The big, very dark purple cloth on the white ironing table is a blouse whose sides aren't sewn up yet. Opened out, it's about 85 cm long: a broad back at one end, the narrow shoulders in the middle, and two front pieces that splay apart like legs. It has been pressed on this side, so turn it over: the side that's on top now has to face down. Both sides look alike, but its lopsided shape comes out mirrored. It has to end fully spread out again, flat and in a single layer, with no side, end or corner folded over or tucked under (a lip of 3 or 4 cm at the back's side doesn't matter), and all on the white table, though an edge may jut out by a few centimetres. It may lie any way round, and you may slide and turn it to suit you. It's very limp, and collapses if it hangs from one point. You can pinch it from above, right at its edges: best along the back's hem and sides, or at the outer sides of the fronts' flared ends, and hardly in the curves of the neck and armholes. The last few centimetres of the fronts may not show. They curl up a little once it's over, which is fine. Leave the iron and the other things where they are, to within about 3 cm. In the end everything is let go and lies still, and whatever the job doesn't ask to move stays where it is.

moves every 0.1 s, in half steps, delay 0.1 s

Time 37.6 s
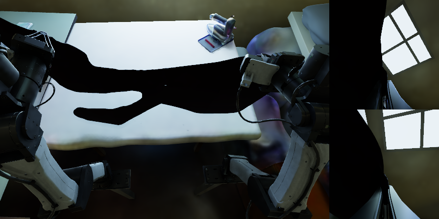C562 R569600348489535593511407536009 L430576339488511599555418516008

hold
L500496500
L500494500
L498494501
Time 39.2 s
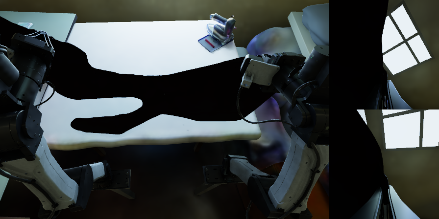C562 R569599348490534593511407535008 L430576339489511599555418516008

hold
hold
hold
hold
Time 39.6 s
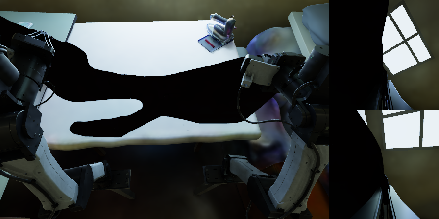C562 R570599348490534593511407535008 L430575339489511599555418515008

hold
hold
hold
hold
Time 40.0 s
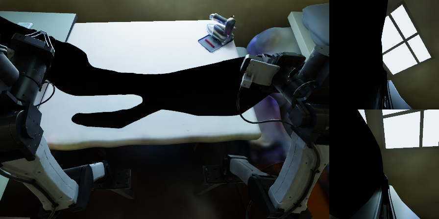C562 R570599348490534593511407535008 L430575339489511599555418515008

hold
hold
hold
hold
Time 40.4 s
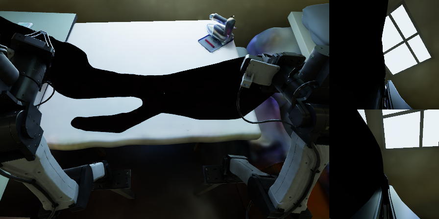C562 R570599348490534593511407535008 L430575339489511599555418515008

hold
hold
hold
hold
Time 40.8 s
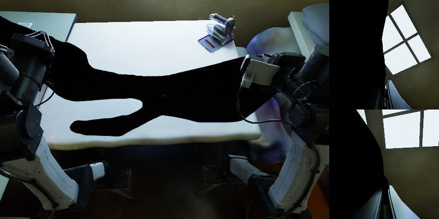C562 R570599348490534593511407535008 L430575339489511599555418515008

hold
hold
hold
hold
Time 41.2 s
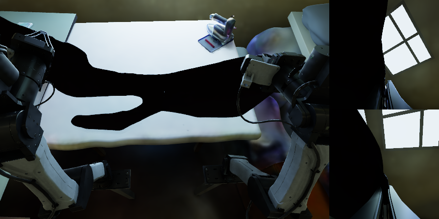C562 R570599348490534593511407535008 L430575339489511599555418515008

hold
hold
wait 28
R500508500 L502508499
R499516498 L501516497497498499493
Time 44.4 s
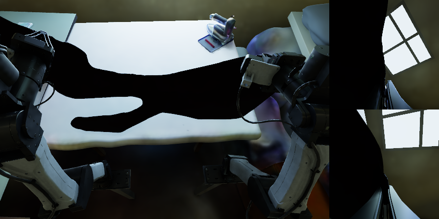C562 R570599348490534593511407535008 L430576339489511599555418516008

R500524500 L499526503496496499493
R501528502 L497522499
R501524508 L498518505497496499493
R500520513 L498514511
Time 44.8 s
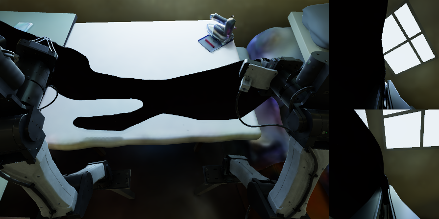C562 R569603347490534593511407535008 L430580338487514598555419519008

R500514523 L496506520
R498514532 L495514535497496499493
R500516542 L497514546
R500516551 L496512550
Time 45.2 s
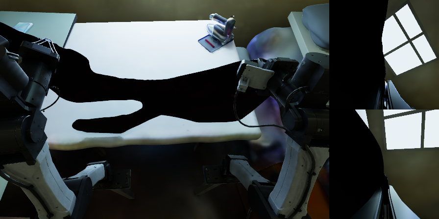C562 R569605349489534593511407535008 L430581340486514598556419519008

R501516557 L494514557497496499493
R501516563 L495514561
R501518563 L496514563
R500516561 L494516561497498497493
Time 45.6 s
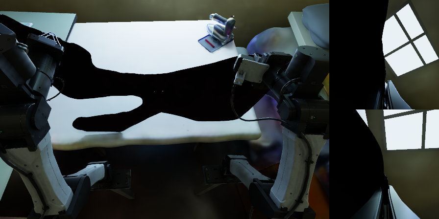C562 R568607356488534593511407535008 L430583347485514598556419520008

R501516559 L495516559
R502514556 L496514556
R503516552 L497518554497498499493
R502518548 L499518547
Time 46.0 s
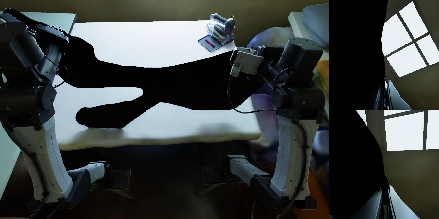C562 R568609364488535593511407536008 L429586357485517597555420523008

R503520539 L499514534497498499493
R503518527 L499516528
R504512518 L499514522
R504510511 L499512515
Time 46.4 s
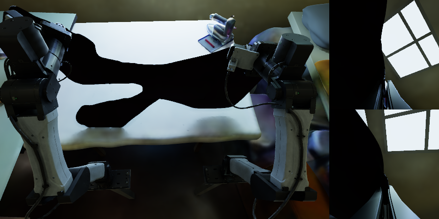C562 R567612370488535593511407536008 L428588361484518597555420524008

R504508507 L499508511
R504510507 L501508510
R504512507 L501510510
R504512507 L501510508
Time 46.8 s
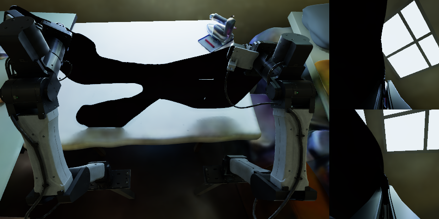C562 R567611371488534593511407535008 L428587362484517597555420523008

R506510504 L499510509
R503506503 L500508506
R503504503 L499504504
R503504501
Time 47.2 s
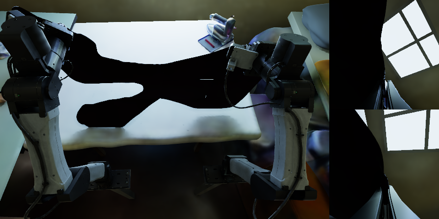C562 R568612371489535593511407536008 L428589363484519597554420524008

R503504501
hold
hold
hold
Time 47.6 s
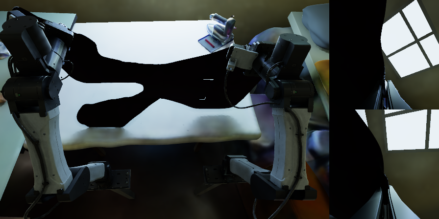C562 R568613371489535593511407536008 L428589363484519597554420524008

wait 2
R499504511 L499502509
R496508520497498499493 L498506520498500501493
R496514544 L498514543
R495518561 L496518563496498499493
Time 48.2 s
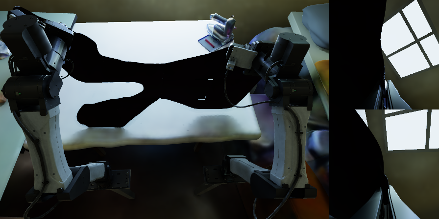C562 R568614374489536593511408537008 L428590365484520597554420525008

R494518576 L496520580
R493516585 L494516589498498501493
R493514589 L493512589500498500493
R493512591502500499493 L494508587
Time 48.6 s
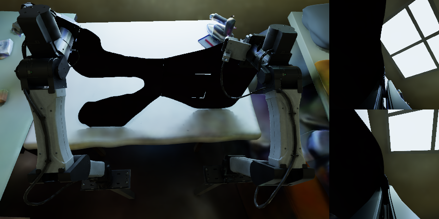C562 R567620387489539591511409540008 L427596380484525595553421530008

R494512582501500497493 L494510576502498499493
R494512574 L496514567502498499493
R496520550501500496493 L495528548499496498493
R498530532499500496493 L494544532497496497493
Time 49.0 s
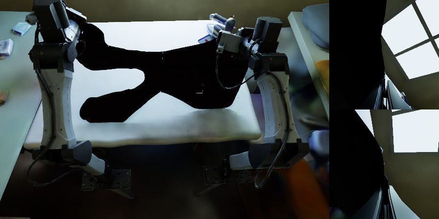C562 R566626400489542590510410543008 L426603393483529594553422533008

R500544506496500495493 L496566506494496496493
R500562487493500492493 L495580485490494497493
R500560451492498494493 L498568444494496496493
R502538421498498494493 L499544416501496497493
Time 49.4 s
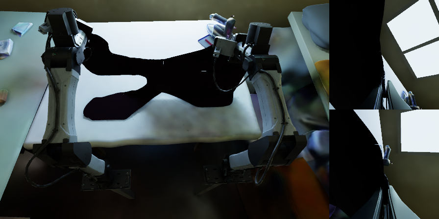C562 R566638401490549587508413549008 L426618395482538591551424541008

R506516388501498496493 L502526389507500496493
R507514373501498496493 L506520377508502497493
R508516370496500495493 L508518375505504496493
R508526368492500496493 L506522377
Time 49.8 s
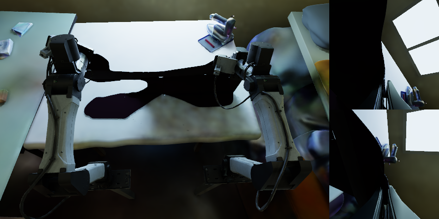C562 R567642384491549587507413549008 L427626378482537591550424541008

R506526388490500497493 L507520398
R508528406490500495493 L506526413495504498493
R506526437488500496493 L506524445492504496493
R505524458488500496493 L505526465490504497493
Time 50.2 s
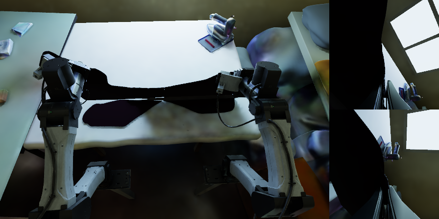C562 R568643368491548587506413548008 L427626362483533593549421537008

R502522476489500498493 L504524482489504498493
R503520484490498497493 L504522488491504499493
R502516487492498496493 L505518490491502499493
R500512487495498498493 L505516490493502498493
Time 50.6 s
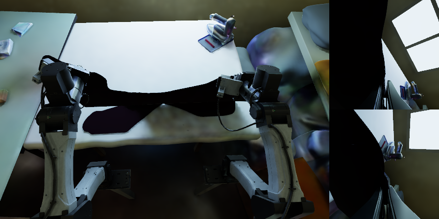C562 R568644365491550586506414551008 L427628359483535592549422539008

R500512487495498498493 L505512490494502500493
R500510487 L503512490
R501508489 L504510492
R500504494 L502506493
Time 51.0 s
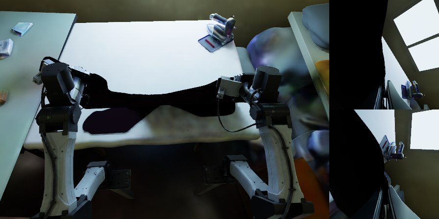C562 R568645364491551586506415552008 L427629359483537591549422540008

R501504497 L503504497
hold
hold
hold
